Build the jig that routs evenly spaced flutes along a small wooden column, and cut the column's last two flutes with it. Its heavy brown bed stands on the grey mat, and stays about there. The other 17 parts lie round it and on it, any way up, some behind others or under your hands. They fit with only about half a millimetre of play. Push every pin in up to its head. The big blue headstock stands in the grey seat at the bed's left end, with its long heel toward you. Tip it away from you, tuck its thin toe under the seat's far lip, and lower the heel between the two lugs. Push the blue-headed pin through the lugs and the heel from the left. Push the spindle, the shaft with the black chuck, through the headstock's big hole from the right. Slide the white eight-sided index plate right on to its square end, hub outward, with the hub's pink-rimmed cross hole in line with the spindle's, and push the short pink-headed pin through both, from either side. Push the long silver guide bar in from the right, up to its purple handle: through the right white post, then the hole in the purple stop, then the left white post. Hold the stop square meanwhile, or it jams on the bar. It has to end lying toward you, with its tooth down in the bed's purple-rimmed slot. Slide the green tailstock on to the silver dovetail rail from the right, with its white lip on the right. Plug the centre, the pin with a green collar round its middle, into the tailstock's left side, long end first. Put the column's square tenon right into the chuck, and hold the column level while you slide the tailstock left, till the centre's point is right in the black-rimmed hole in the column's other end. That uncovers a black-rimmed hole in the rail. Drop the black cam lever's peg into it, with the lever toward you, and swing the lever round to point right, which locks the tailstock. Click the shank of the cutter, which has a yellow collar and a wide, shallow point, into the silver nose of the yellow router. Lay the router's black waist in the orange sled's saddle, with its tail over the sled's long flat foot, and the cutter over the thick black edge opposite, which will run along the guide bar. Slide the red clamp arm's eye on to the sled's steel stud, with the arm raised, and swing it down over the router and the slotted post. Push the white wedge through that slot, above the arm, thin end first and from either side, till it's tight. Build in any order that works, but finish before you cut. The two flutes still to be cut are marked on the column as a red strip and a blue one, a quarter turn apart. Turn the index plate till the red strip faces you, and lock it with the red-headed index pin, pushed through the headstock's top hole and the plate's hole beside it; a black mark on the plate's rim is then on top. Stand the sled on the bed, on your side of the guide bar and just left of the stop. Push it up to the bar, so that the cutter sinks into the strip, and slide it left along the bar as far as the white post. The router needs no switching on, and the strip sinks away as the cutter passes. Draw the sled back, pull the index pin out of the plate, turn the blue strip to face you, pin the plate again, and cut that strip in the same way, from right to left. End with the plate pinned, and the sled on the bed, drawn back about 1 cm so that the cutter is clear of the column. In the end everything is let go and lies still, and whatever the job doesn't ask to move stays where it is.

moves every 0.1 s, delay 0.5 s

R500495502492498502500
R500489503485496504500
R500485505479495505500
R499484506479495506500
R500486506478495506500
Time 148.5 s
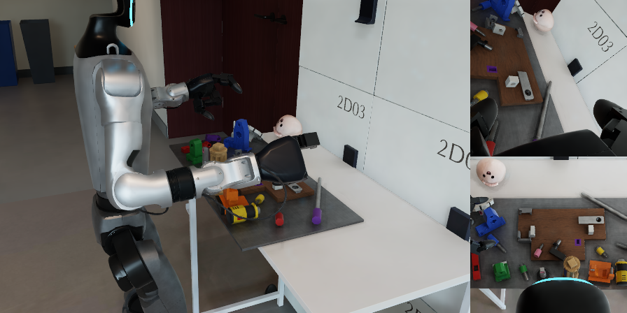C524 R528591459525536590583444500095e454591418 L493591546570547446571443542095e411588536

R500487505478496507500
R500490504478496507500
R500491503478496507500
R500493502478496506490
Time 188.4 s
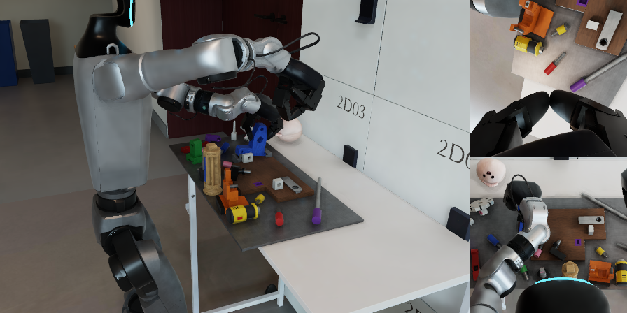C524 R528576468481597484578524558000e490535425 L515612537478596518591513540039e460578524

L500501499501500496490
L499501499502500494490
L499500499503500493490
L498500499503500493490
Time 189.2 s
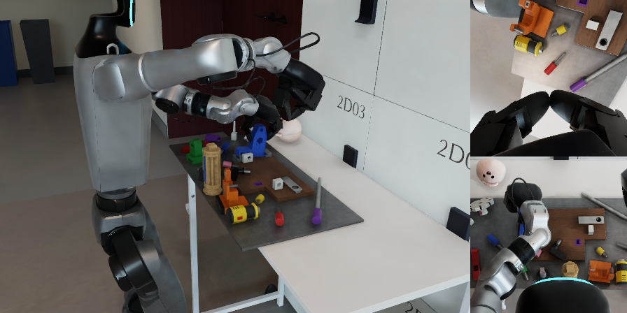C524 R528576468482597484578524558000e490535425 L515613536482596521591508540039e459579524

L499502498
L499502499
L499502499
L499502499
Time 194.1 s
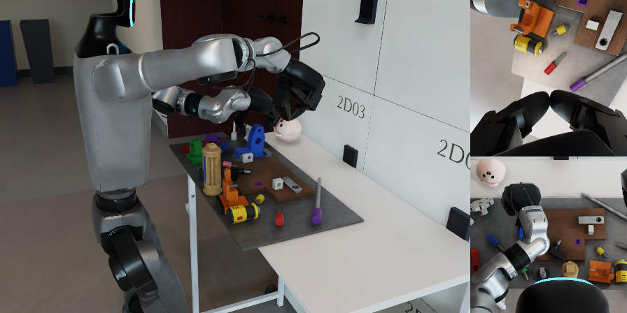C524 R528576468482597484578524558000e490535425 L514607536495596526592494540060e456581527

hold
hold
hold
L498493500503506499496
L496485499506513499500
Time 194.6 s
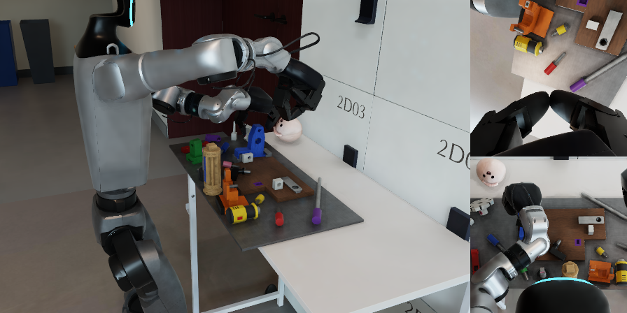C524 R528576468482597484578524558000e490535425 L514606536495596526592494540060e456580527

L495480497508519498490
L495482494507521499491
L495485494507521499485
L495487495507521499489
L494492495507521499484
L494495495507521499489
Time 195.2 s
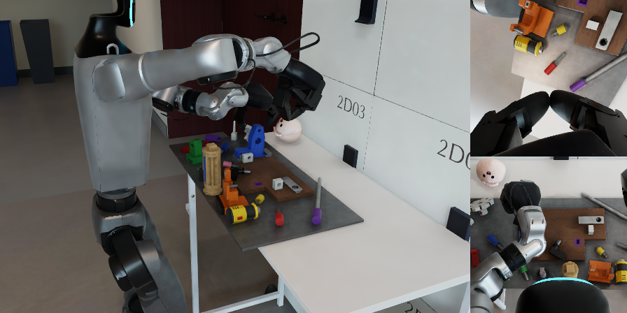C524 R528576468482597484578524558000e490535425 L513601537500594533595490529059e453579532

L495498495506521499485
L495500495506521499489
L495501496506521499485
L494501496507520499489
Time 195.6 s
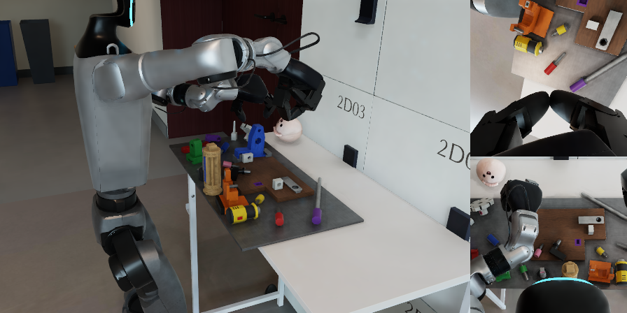C524 R528576468482597484578524558000e490535425 L512597536509591541599488506045e449578538

L494501496507520499485
L494501497506520499489
L494504497506520499488
L494506497506520499492
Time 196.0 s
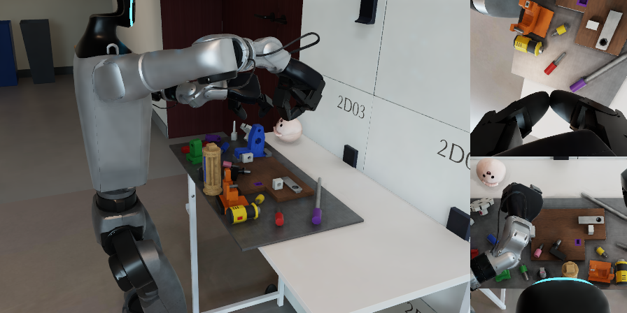C524 R528576468482597484578524558000e490535425 L510596535522586547596487477027e442575544

L494512497506520499490
L494517498506520500494
L494525500507519500500
L494529501507518499500
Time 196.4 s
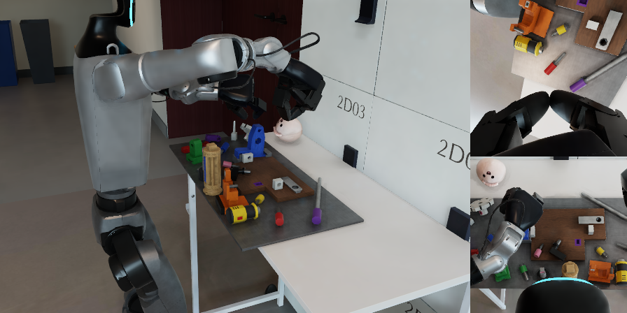C524 R528576468482597484578524558000e490535425 L509596535534581549589489456014e438573548

L496521502505512499500
L496519503504509500500
L497517502503509500500
L497518503503508500500
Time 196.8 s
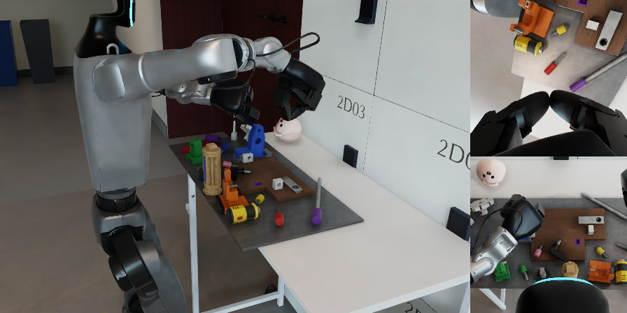C524 R528576468482597484578524558000e490535425 L507600533547576545575493434000e434571550

L496516503502507500500
L497512503501504500500
L499509503
L501508504
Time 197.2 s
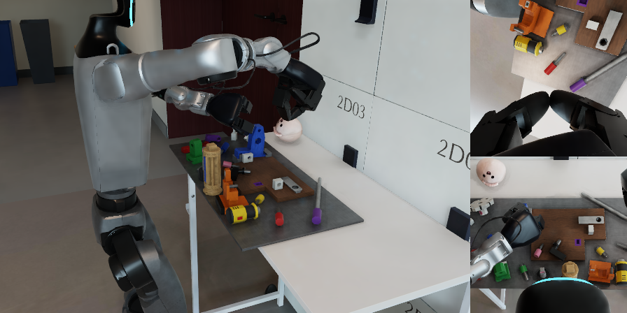C524 R528576468482597484578524558000e490535425 L506608532556572541561498421000e433572550

L501509505
L502509506499500500500
L502509505
L501506505
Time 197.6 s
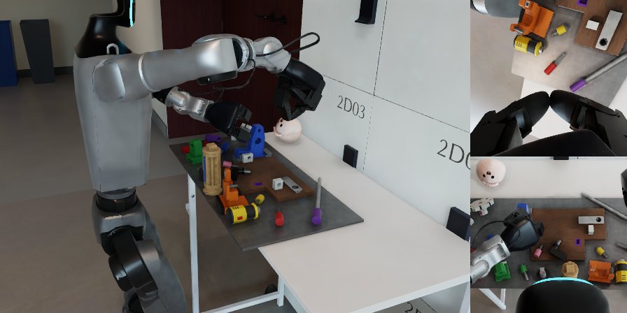C524 R528576468482597484578524558000e490535425 L506612532559570539554501416000e433573549

L501502504
L500500504
L500499503
L500499503
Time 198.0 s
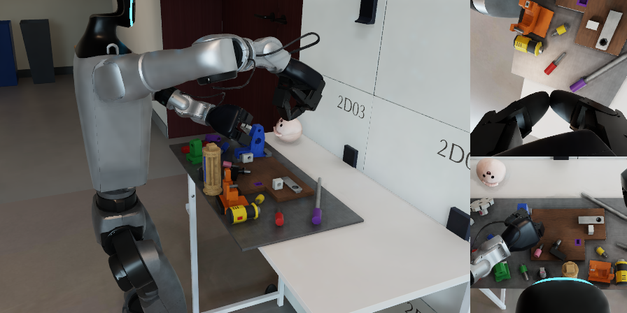C524 R528576468482597484578524558000e490535425 L507615533560570539553501415000e434574548

L500499503
L500499503
L500499502
L499500502
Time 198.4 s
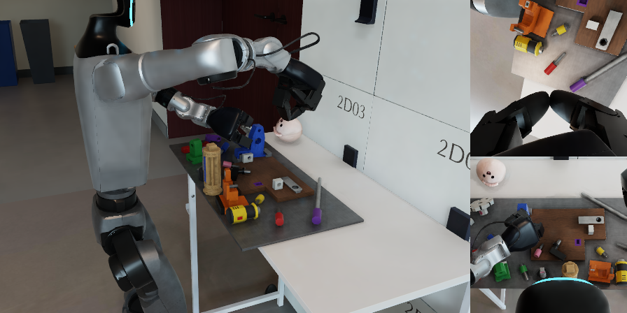C524 R528576468482597484578524558000e490535425 L507616533560570539553502415000e434575548

hold
hold
hold
hold
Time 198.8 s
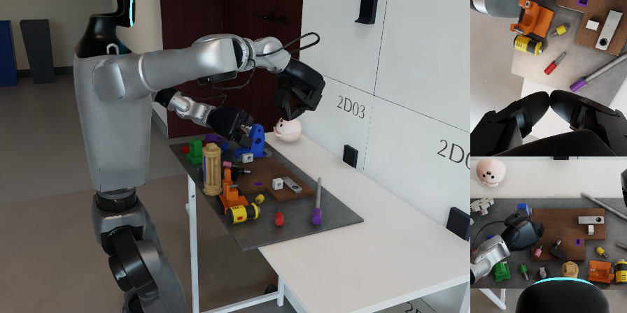C524 R528576468482597484578524558000e490535425 L507615533560570539553501415000e434575548

L503500501
L505500502
L507501503
L509500503
L507499501
L504499500
L502499499
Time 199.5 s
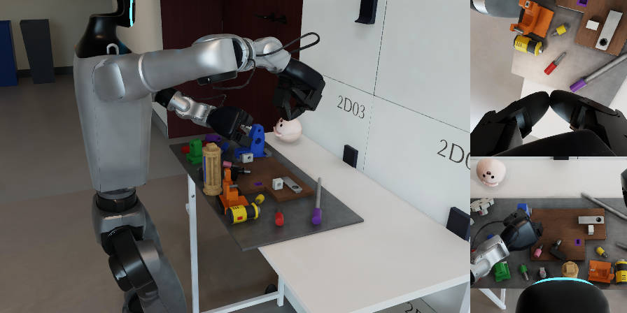C524 R528576468482597484578524558000e490535425 L507616534559571539554501416000e434575548

L502499499
L502499499
L502498499
L502498499
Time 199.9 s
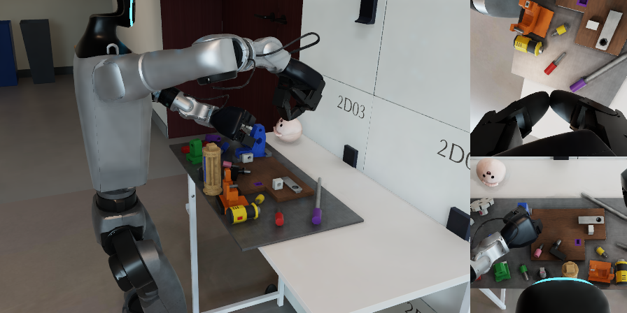C524 R528576468482597484578524558000e490535425 L509616535559571539554501416000e436575547

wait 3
L498493499
L495487498
L493482496
L492482495
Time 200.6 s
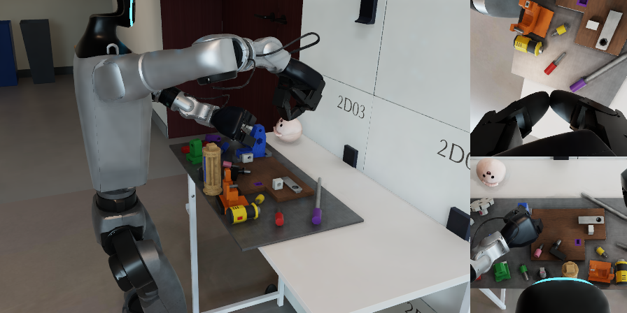C524 R528576468482597484578524558000e490535425 L509616535559571539554501416000e436574548

L494489496
L496495497
L497500499
L497501500
L498502501
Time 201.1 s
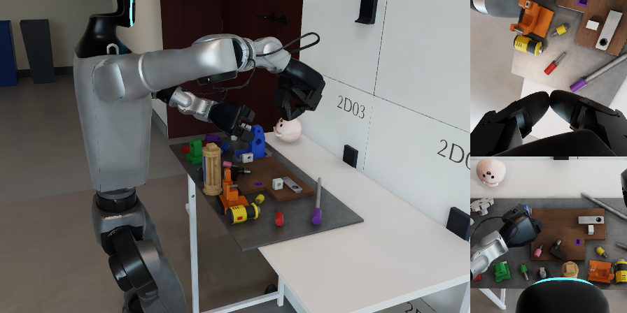C524 R528576468482597484578524558000e490535425 L508612535560570539554501416000e434573549

L498502501
L498502501
L498502500
hold
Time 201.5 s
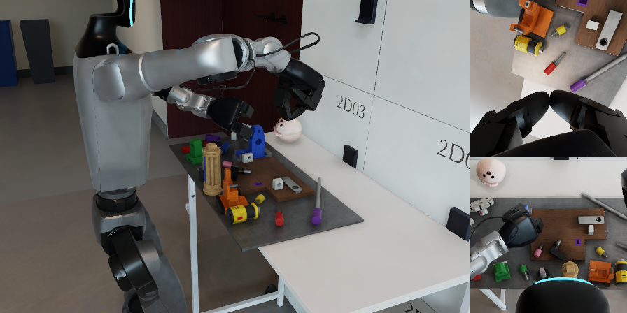C524 R528576468482597484578524558000e490535425 L507609533560570538554500416000e433571550

hold
hold
hold
L496492506496495504514
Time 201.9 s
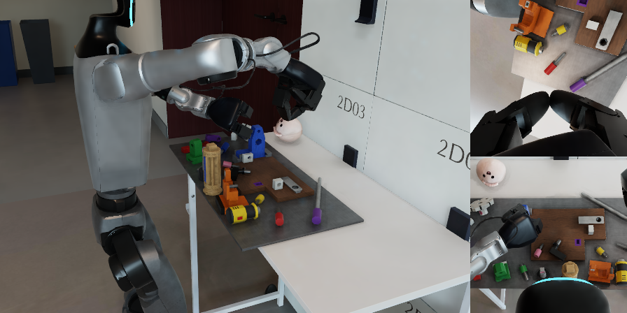C524 R528576468482597484578524558000e490535425 L507610534559571539554501416000e433571550

L491485511492490507510
L488483514488487510517
L488484511487487510515
L488491512486486510522
L488495512486486510518
L488498513487486510524
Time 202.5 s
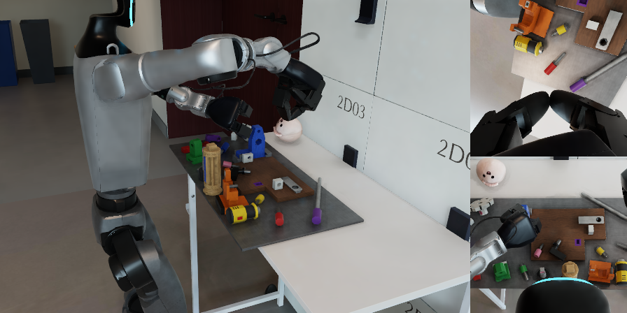C524 R528576468482597484578524558000e490535425 L506608535556573540557501418001e432570551

L488498515487486510519
L488502515487486510524
L488505515487485509520
L488516515489486509516
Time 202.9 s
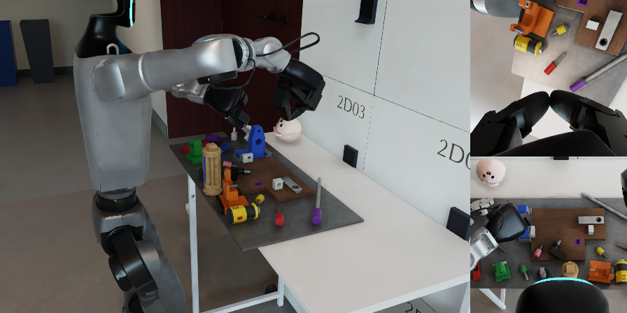C524 R528576468482597484578524558000e490535425 L501604540540584537570498429014e428566553

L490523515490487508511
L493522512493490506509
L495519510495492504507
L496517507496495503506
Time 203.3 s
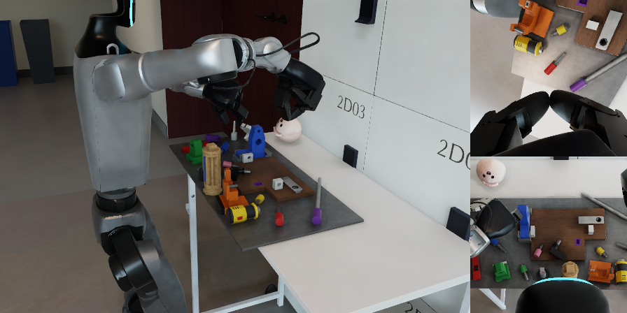C524 R528576468482597484578524558000e490535425 L496605545522594528583497444034e426564554

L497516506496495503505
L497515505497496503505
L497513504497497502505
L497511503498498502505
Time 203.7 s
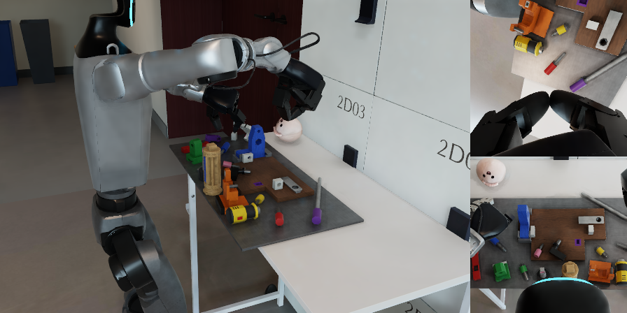C524 R528576468482597484578524558000e490535425 L493611549512597521589499454040e425566553

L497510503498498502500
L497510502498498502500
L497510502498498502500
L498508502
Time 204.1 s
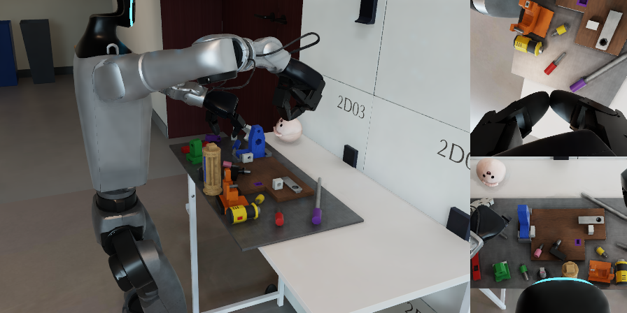C524 R528576468482597484578524558000e490535425 L492615551508598518591500459041e425567553

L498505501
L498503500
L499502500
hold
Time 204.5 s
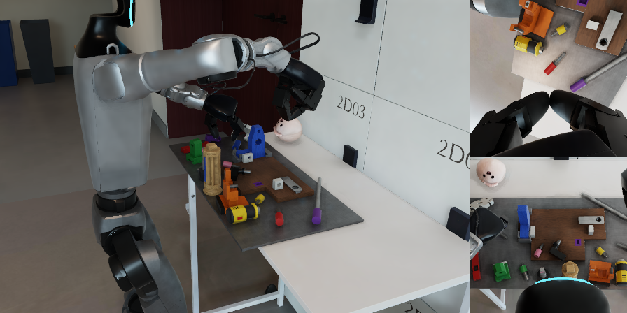C524 R528576468482597484578524558000e490535425 L491618551506598516592501461041e426569552

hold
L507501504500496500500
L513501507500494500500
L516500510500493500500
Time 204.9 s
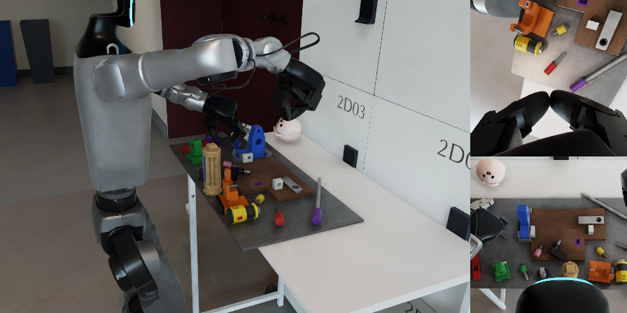C524 R528576468482597484578524558000e490535425 L491620552505599516592502461041e426569552

L513499511501494500500
L511499510501494501500
L510499507500495500500
L509499507500496500500
L508499507501496500500
L509498506501497500500
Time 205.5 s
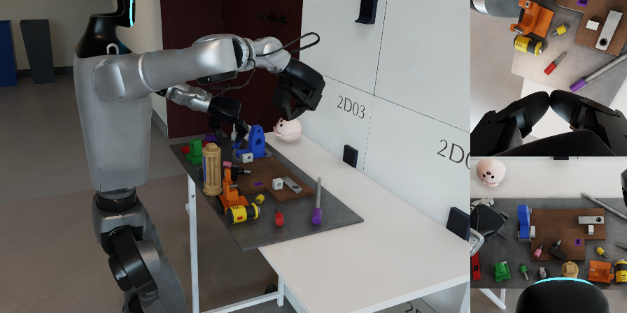C524 R528576468482597484578524558000e490535425 L495620553504599515594501466041e429571551

L508498504501497500500
L506498504
L503498502
L502498501
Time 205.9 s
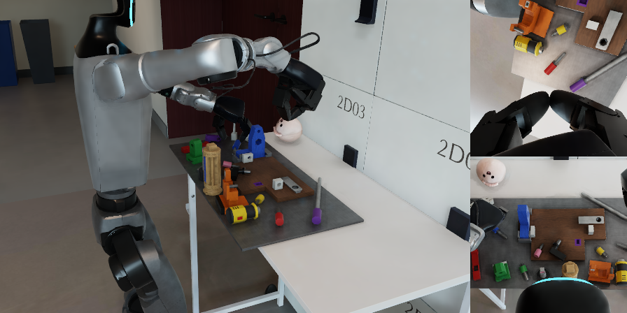C524 R528576468482597484578524558000e490535425 L498620556503599516596502471041e432571550

L502497501
L502497501
L502498500
L502498500
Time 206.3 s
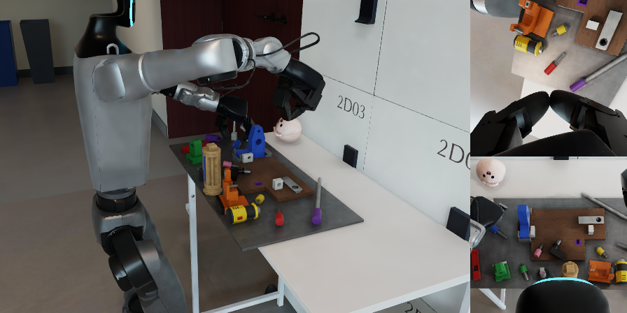C524 R528576468482597484578524558000e490535425 L499620557502599516597502474041e434572550

L502498500
hold
hold
hold
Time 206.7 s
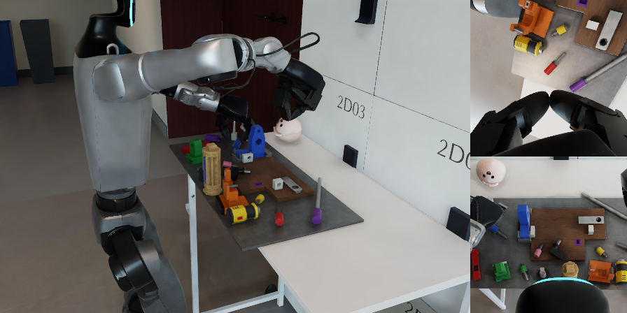C524 R528576468482597484578524558000e490535425 L500620557502599516597502475041e434572550

hold
L500506501
L500510502
L500510503
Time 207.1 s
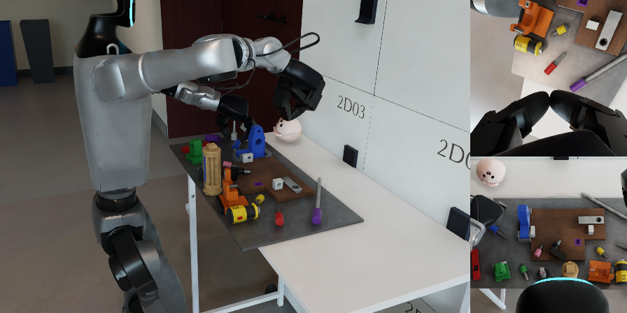C524 R528576468482597484578524558000e490535425 L500620557502599516597502475041e434572549

L499509504
L499508503
L499508503
L498508503
L498509502
L498508502
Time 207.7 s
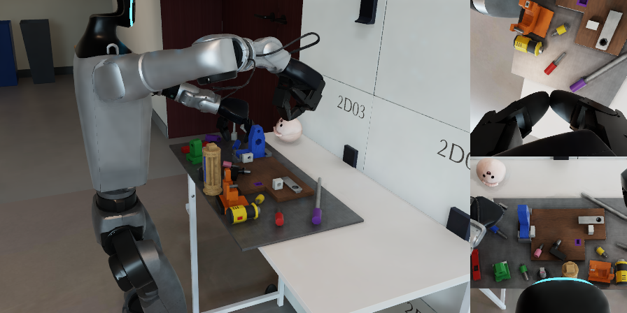C524 R528576468482597484578524558000e490535425 L500622557502599516597502475041e435573549

L498506501500500500487
L498503501500500500487
L498503500500501501491
L498503500500501501495
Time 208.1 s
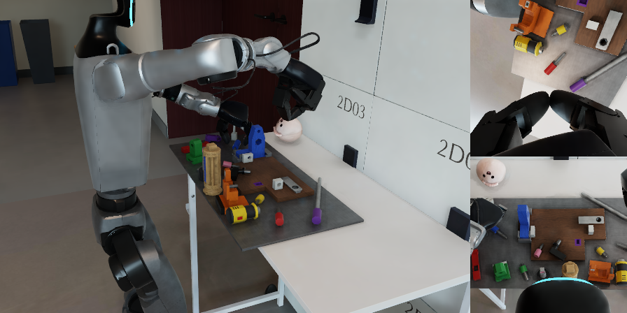C524 R528576468482597484578524558000e490535425 L500625558503599516597501475041e436574548

L498503500
L498503500
L498502499
L498502499500500501469
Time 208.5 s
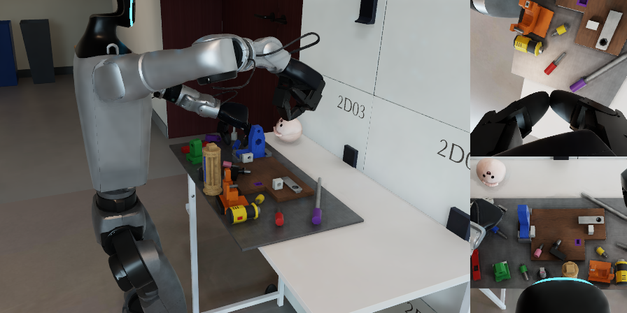C524 R528576468482597484578524558000e490535425 L500626558503599516597501475035e436574548

L498502499500500501469
L498502499500500501479
L499502499500500501487
L499502499500500500487
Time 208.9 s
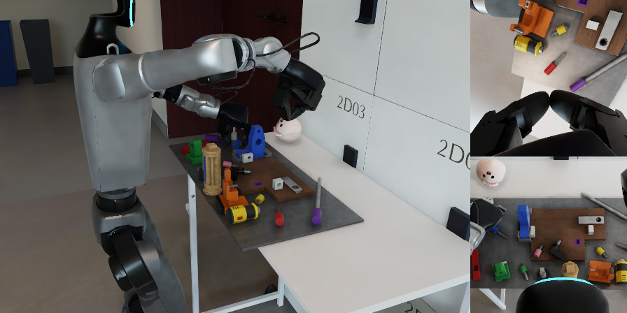C524 R528576468482597484578524558000e490535425 L500626559504599517597501474032e436574548

L499502499500500500487
L499501499
hold
hold
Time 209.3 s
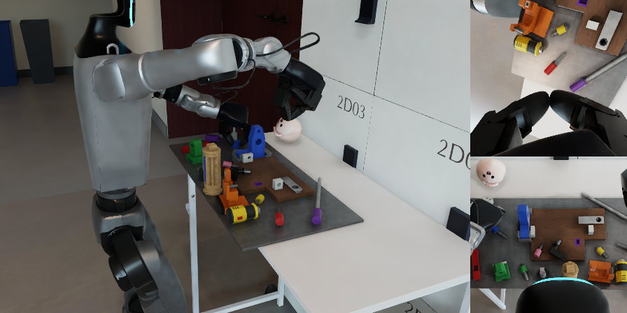C524 R528576468482597484578524558000e490535425 L500626559503599517597501475016e436574548

hold
hold
L499490500
L499480500
L499477498498493499490
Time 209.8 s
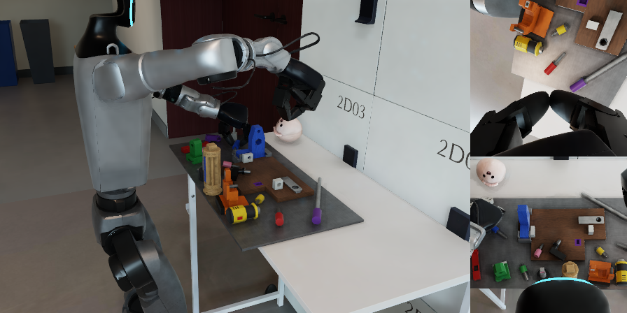C524 R528576468482597484578524558000e490535425 L500626559504598517597501475016e436574548

L503477499497486496490
L505483500497488495490
L506485504499493495490
L506488506501497496490
L505490507501498496490
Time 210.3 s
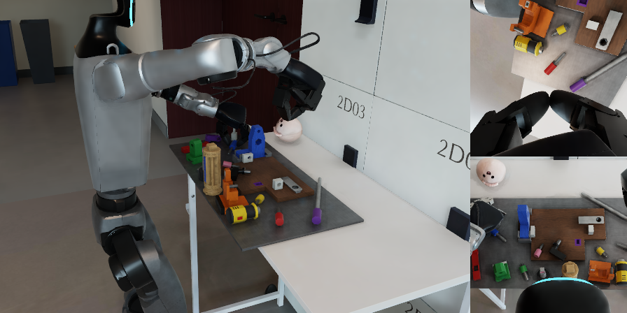C524 R528576468482597484578524558000e490535425 L498625557499599517596505474016e434573549

L506491507501498496490
L506491506501498496490
L505492505501498497490
L504493503
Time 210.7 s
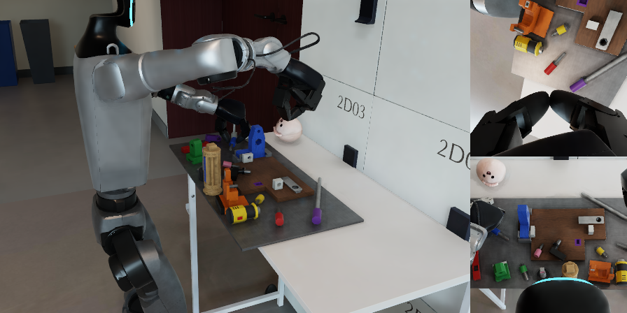C524 R528576468482597484578524558000e490535425 L497622556499599513598504483016e432574549

L503495501
L502497500
L501499500
hold
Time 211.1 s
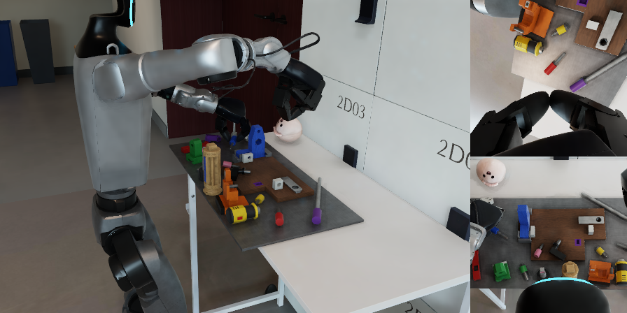C524 R528576468482597484578524558000e490535425 L498621557500599514599502485016e432573549

hold
hold
L498500497498493500490
L495500495496485500490
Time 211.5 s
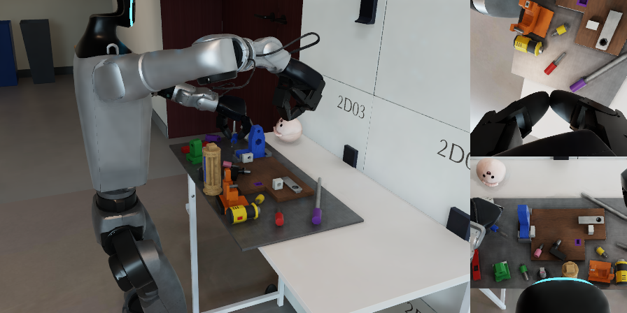C524 R528576468482597484578524558000e490535425 L498620557501599514599501485016e432573549

L493501492494479500490
L492501491494478500490
L491501491494478499490
L491501493495478499490
L491501493495478500490
L492501493495479500490
